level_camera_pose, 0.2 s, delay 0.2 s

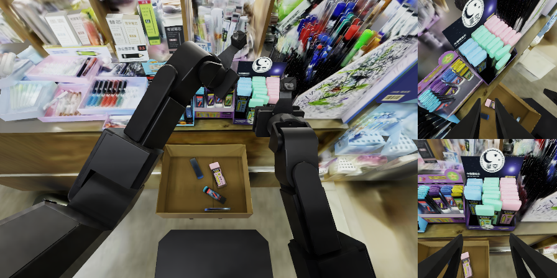R 161 396 319, 0 50 86, 100 0 0, 58. L 57 367 381, 49 76 42, 65 0 -76, 17. Base. Camera 882, 0 86 50, 100 0 0
R540599330500550586600500500058 L514592345549576542565500424017 B500500500

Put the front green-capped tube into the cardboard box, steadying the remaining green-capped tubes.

R540599330500550586600500500057 B520501498
